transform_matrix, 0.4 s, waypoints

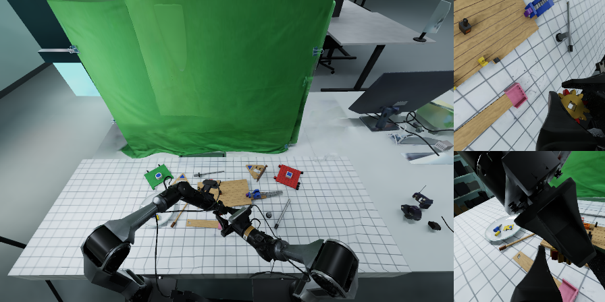R 249 -12 148, 65 72 -26, 68 -70 -23, 51. L 264 -4 152, 1 -65 -76, -49 -67 57, 38. Camera -58 -43 899, 65 2 -76, 2 -100 -1
right matrix: 0.343 0.679 0.649 0.249 0.024 -0.697 0.716 -0.012 0.939 -0.231 -0.255 0.148; gripper: 0.051
left matrix: 0.873 -0.487 0.014 0.264 -0.360 -0.665 -0.654 -0.004 0.328 0.566 -0.757 0.152; gripper: 0.038

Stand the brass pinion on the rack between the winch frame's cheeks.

right matrix: 0.342 0.677 0.652 0.251 0.020 -0.699 0.715 -0.012 0.939 -0.231 -0.253 0.148; gripper: 0.047
left matrix: 0.873 -0.487 0.014 0.264 -0.360 -0.666 -0.654 -0.004 0.327 0.566 -0.757 0.152; gripper: 0.000
